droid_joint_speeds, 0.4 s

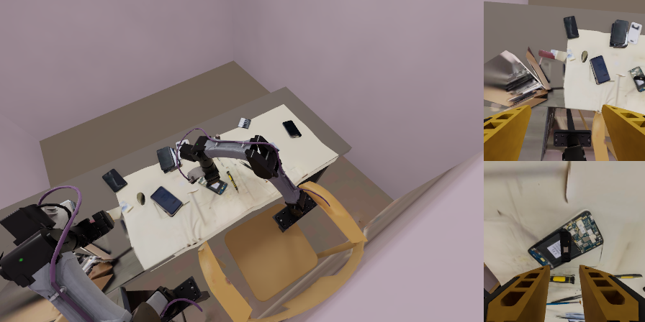R joints 35 126 106 -72 0 -47, 340 -73 66, -3 -2 -100, 99 -13 -3, 35. L joints 13 77 98 -84 6 10, 271 357 310, 47 0 -88, 2 -100 1, 93. Camera -105 67 939, 43 -30 -85, -58 -82 0

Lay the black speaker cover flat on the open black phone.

[0.00, 0.00, -0.01, 0.01, 0.00, 0.02, 0.62, 0.00, 0.00, 0.00, 0.00, 0.00, 0.00, 0.00]
